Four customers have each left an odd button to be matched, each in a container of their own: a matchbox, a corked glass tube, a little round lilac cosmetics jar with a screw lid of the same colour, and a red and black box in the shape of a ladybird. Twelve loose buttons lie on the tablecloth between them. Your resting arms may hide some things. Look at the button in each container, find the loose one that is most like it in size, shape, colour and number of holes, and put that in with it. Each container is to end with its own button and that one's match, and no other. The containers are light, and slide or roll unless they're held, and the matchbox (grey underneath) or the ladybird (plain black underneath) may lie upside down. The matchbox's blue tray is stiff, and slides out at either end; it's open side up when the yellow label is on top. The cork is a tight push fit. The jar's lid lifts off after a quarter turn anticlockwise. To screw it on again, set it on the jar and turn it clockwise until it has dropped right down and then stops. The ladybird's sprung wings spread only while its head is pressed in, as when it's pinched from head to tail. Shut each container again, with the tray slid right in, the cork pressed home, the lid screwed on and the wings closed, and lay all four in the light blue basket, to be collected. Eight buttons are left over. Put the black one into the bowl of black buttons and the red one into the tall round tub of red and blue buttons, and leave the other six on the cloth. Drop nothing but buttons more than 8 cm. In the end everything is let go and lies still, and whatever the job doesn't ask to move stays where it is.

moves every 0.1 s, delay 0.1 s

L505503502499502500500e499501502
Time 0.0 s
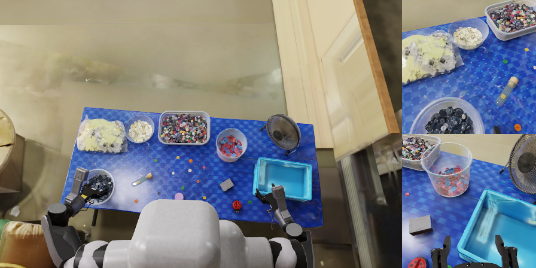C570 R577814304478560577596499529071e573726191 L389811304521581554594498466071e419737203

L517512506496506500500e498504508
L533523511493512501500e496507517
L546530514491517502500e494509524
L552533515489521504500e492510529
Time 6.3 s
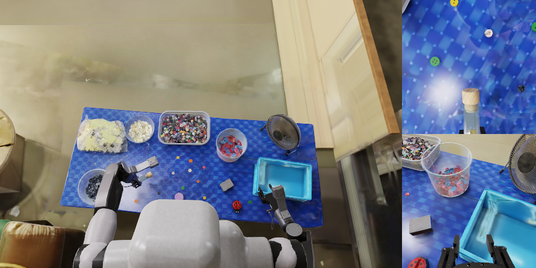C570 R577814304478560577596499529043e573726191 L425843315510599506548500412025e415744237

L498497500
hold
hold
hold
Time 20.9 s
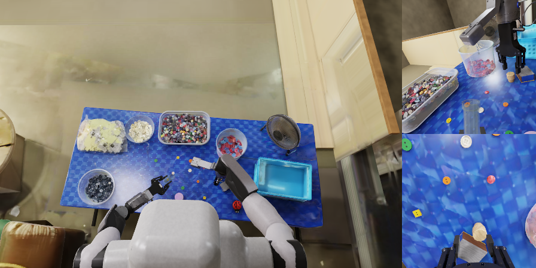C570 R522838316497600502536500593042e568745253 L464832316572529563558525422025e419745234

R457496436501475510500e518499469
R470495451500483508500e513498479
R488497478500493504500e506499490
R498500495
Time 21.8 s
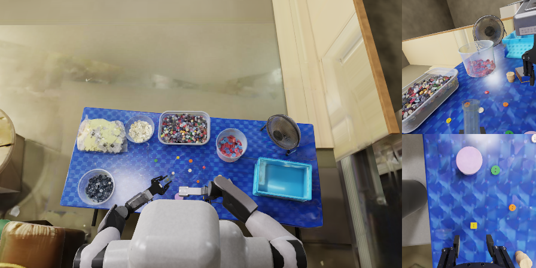C570 R508838295484599502507499600037e573745242 L464832316572529563558525422025e419745234

R499520500499500500489
R498516500
R499514501
R499512501
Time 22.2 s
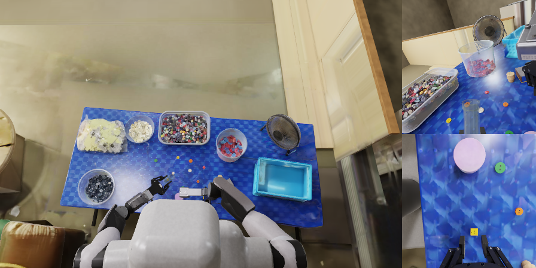C570 R508845295485599501507500600026e570746243 L464832316572529563558525422025e419745234

R499509502
R498507502
R498506501
R498505501
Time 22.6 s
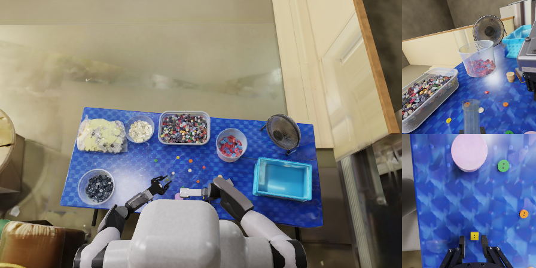C570 R508849295485599501507500600026e568747243 L464832316572529563558525422025e419745234

R499504501
R499504502
R498505501
R498503501
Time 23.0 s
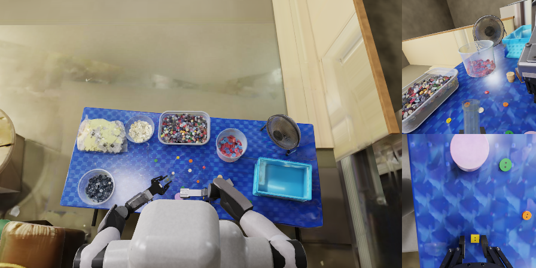C570 R508851295485599501507500600026e567747243 L464832316572529563558525422025e419745234

R498501501
hold
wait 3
R500501500500500500495
R500502500500500500495
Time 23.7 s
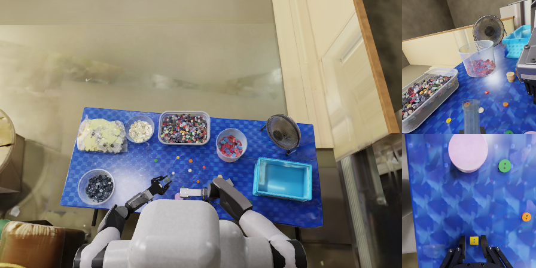C570 R508851296485599501507500600024e567747244 L464832316572529563558525422025e419745234

R499502499500500500495
R499502499500500500495
R499502498500500500495
R499501498499500500495
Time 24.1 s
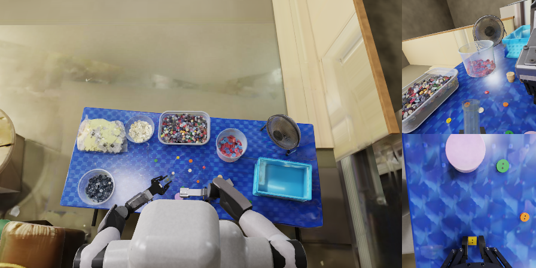C570 R508852296485599502507499600017e567747244 L464832316572529563558525422025e419745234

R500501497499500500495
R500501498499500500495
R500488499500500500495
R499476499500500500495
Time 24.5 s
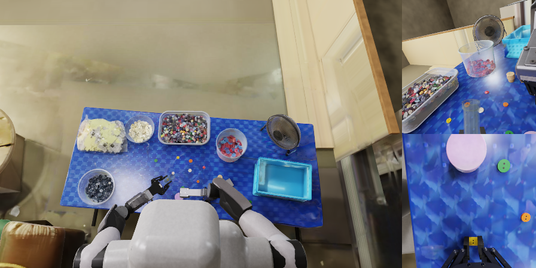C570 R508851296485599501507500600013e567747244 L464832316572529563558525422025e419745234

R499470500500499501495
R500470500500499500508
R501483501
R499494501
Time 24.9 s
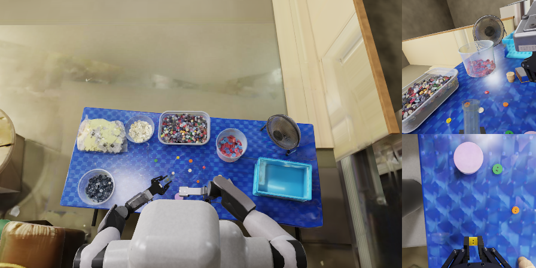C570 R507840296484599501506500600013e572746243 L464832316572529563558525422025e419745234

hold
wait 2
R490497503499502505500e497501499
R464488510497506516500e488504497
R436473521495511529500e476507495
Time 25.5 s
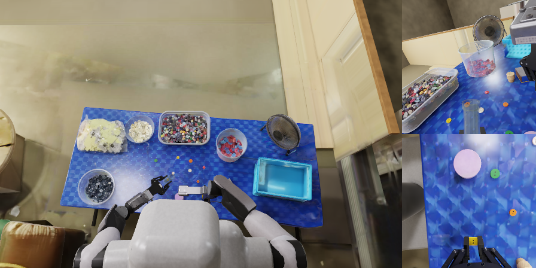C570 R502838297475597499510503599013e569746242 L464832316572529563558525422025e419745234

R421457534495516538500e467508493
R428446544497519539500e465507493
R447447544499518534500e470505493
R470464531500512522500e480503495
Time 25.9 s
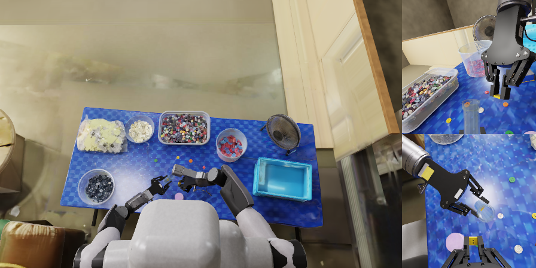C570 R473817313429570508527517595013e560749241 L464832316572529563558525422025e419745234

R489487513500506509500e491501498
R497498503
hold
hold
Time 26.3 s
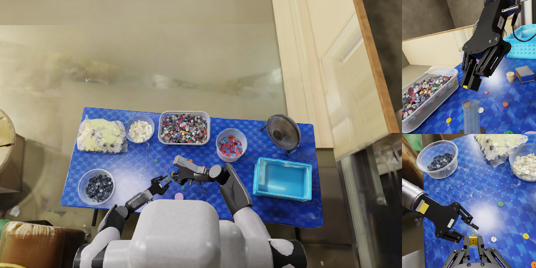C570 R470814317424564511530519593013e556749240 L464832316572529563558525422025e419745234

hold
R498503500e498500501
R494510499e495500503
R493512499e494500504
R495506499e496500503
R498500500
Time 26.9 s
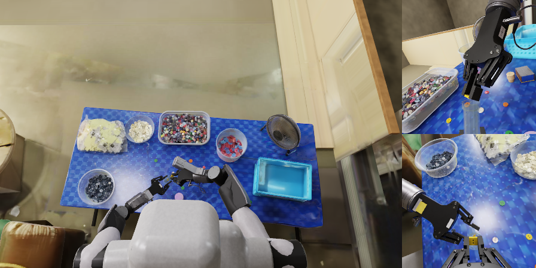C570 R469817316424564511530519593013e555749240 L464832316572529563558525422025e419745234

hold
hold
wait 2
R499500501500499500524
R499500501500500500524
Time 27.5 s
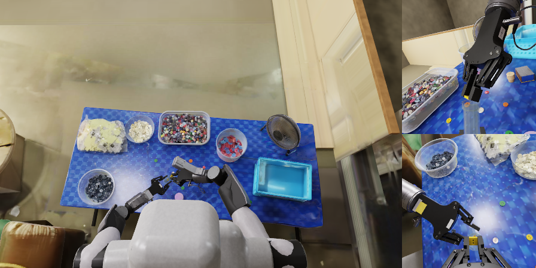C570 R469817316424564511530519593016e554749241 L464832316572529563558525422025e419745234

R500500500500500500516
hold
hold
hold
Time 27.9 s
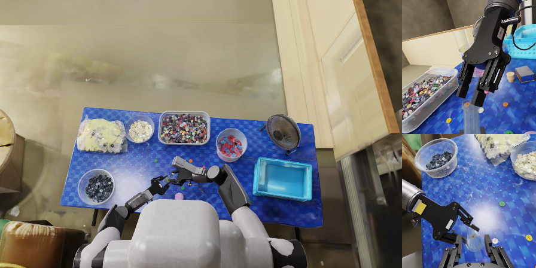C570 R469817317424564511530519593036e555749241 L464832316572529563558525422025e419745234

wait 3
R503492500
R507485501
R506490502
R503498501
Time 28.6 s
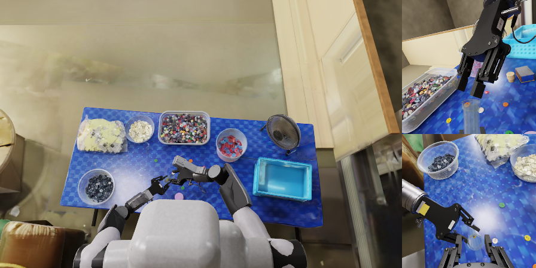C570 R470813317424564511530519594036e556749240 L464832316572529563558525422025e419745234

hold
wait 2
R506507499499499497500e502500502
R522523497497498487500e504499508
R545541497494497476500e508498515
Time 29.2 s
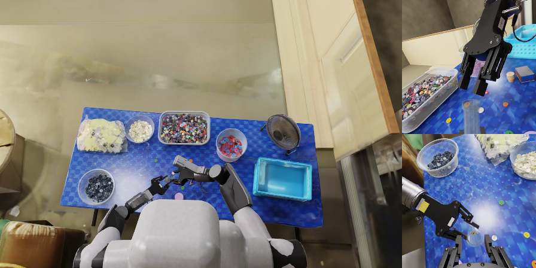C570 R472816316427568509530519593036e557749241 L464832316572529563558525422025e419745234

R566547501493498468500e511497521
R584544508493501463500e513496524
R591533514495504463500e513494525
R588519518498506466500e512494523
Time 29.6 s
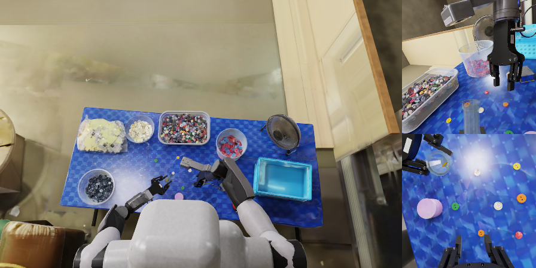C570 R502835316467594500538514591036e561748248 L464832316572529563558525422025e419745234

R572507518500506473500e510494518
R544501513501504484500e506496512
R517500506501502494500e502498505
R504500502
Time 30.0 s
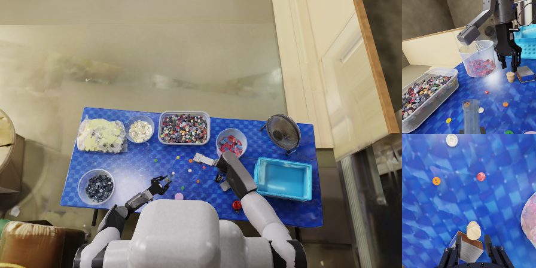C570 R527838321499600500548501588036e564746254 L464832316572529563558525422025e419745234

hold
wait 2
R500507501500500499506
R500512500500500499506
R497512499
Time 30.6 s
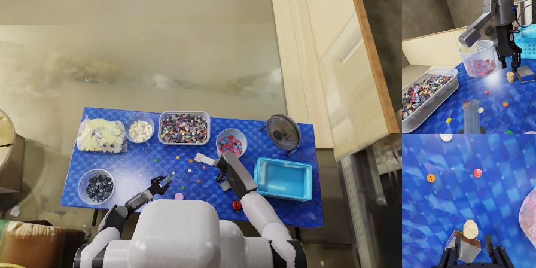C570 R528841321501600500548500588041e563746255 L464832316572529563558525422025e419745234

R498510500
R498508501
R498506501
R498505501
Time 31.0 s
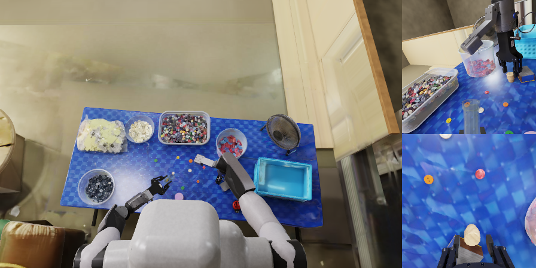C570 R528844321501600500548500588042e561746255 L464832316572529563558525422025e419745234

R498505501
R498505501
R497505501
R498503500
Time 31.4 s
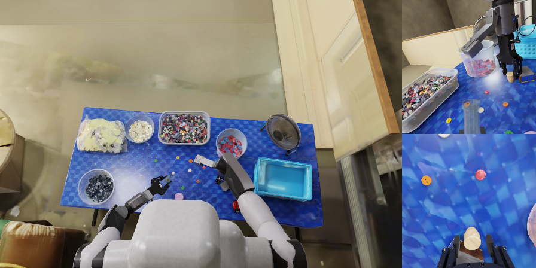C570 R528846321501600500548500588042e560746256 L464832316572529563558525422025e419745234

R498500500
R498499501
R498500501
hold
R498500500
R498499501
R498499501
R498499501
R498500500
R498500500
hold
R498500501
hold
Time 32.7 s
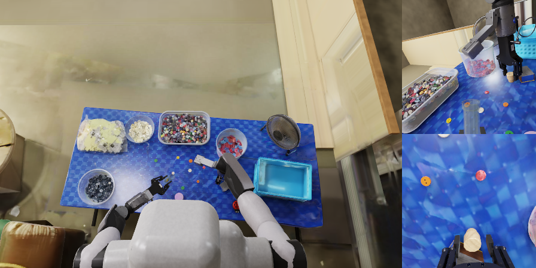C570 R528847321501600500548500588042e560746256 L464832316572529563558525422025e419745234

hold
hold
hold
R500499500500500501460
R500500500500500501460
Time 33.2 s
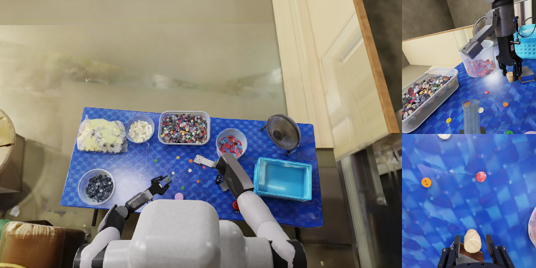C570 R527847321500600500548500588028e560746256 L464832316572529563558525422025e419745234

R501500499500500500473
R501500498500500499476
R501500499500500499476
R501501499500500500476
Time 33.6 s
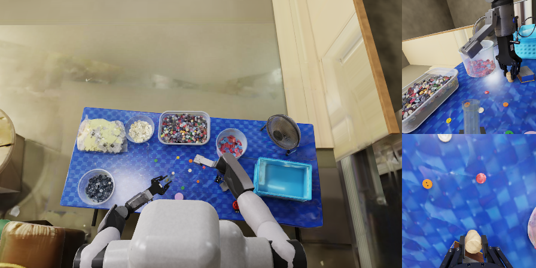C570 R527847321500600500548500588026e560746255 L464832316572529563558525422025e419745234

R502487499
R502473499
R502480501
R502494501
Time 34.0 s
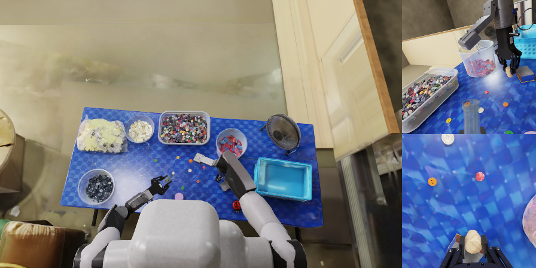C570 R527840322499600501548500588026e563746255 L464832316572529563558525422025e419745234

R502501498
R502501498
R502501498
R502501499
R502500499
R502500499
R502500499
R502500499
R502500499
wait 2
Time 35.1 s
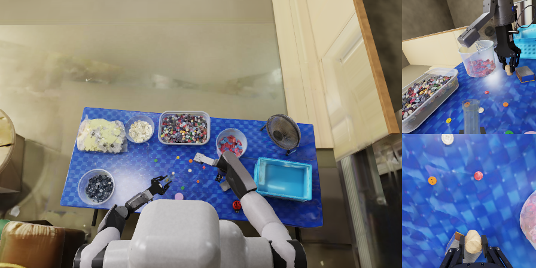C570 R528840321500600500548500588026e562746255 L464832316572529563558525422025e419745234

hold
R463488499499497508490e492501502
R386454494499492526490e476503503
R402458497500493523490e480503502
R390437491501491527490e475502503
R399434485499492526490e477501502
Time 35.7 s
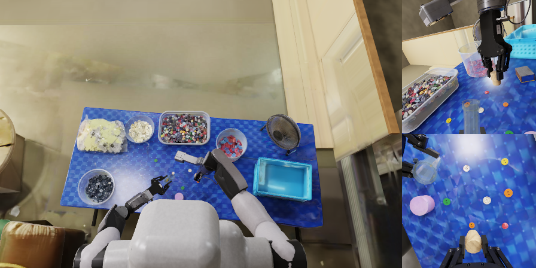C570 R491823318469595497538516591026e556747256 L464832316572529563558525422025e419745234

R434455491501494516490e483501502
R486489500501498503490
hold
hold
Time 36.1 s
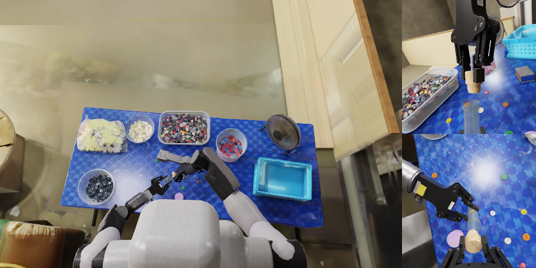C570 R473811316456590495530519594026e552747256 L464832316572529563558525422025e419745234

hold
hold
R497505500
R495511499
R495507499
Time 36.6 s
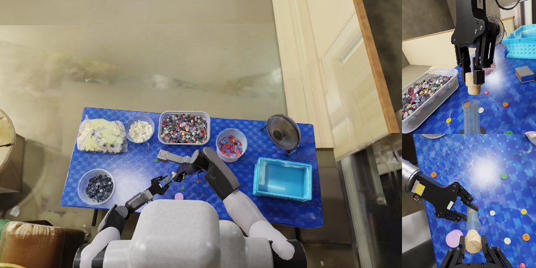C570 R473813316456590495529519594026e552747256 L464832316572529563558525422025e419745234

R495505499
R495506500e502499505
R494507500e503498506
R498507500
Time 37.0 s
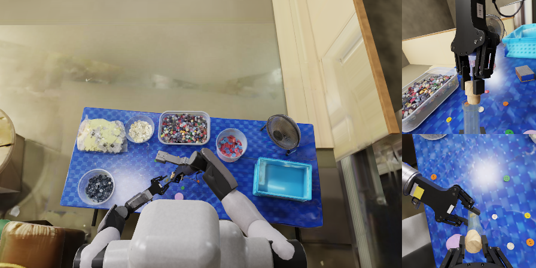C570 R471815316455589495529520593026e551747257 L464832316571530563558525423025e419745234

R499507500 L503498500
R499507500 L503497500
R499508500 L504496501
R499509501 L505495501
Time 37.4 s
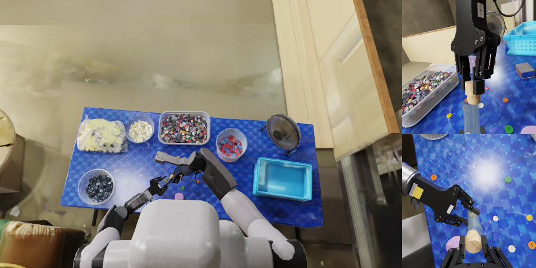C570 R470817315455589495529520594026e550746258 L462834315570532563559524423025e419745234

R500508501 L507494502
R501506501e503499503 L508492502502502498490
R502505501e504499503 L509491502502502498490
R503505501 L511491502503502498490
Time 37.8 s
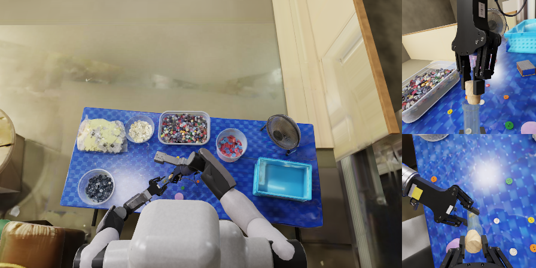C570 R469818316454589495529521593026e550746259 L461834315570533564559524423025e418745234

R503505501 L511491502503502498490
R503504501 L510491502503502498490
R503504500 L510491502503502497490
R503504500 L511491502503502497490
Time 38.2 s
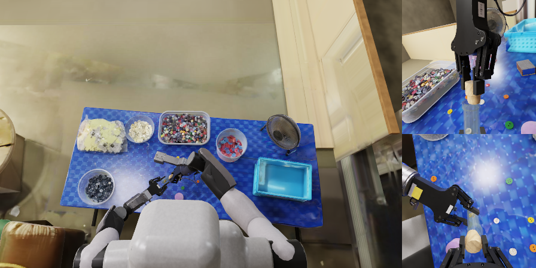C570 R469818316455589495529520594026e550746259 L461835315570533564559524423025e418745234

R503504501 L511491502502502498490
R503505501 L511491502502502498490
R503504500 L510491502503502498490
R503504500 L510491502503502498490
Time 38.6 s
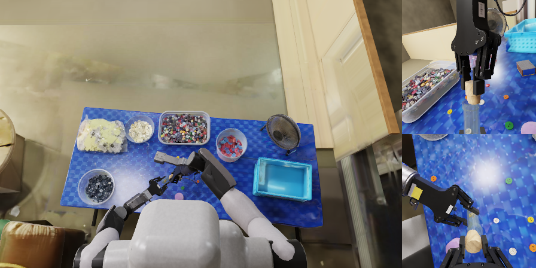C570 R469818316455589495529520594026e550746259 L461835315570533564559524423025e418745234

R502504500 L510491502503502498490
R502505500 L510491502503502497490
R507495503 L510491502502502497490
R511485505 L510491502502502498490
